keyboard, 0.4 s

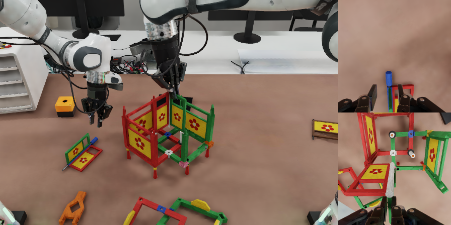R 21 481 757, 20 96 -19, 69 0 72, 7. L -290 733 933, -12 97 -23, 89 0 -45, 34. Camera 817, 0 59 81, 100 -1 0

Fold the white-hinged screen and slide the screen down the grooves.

R> f4 x7
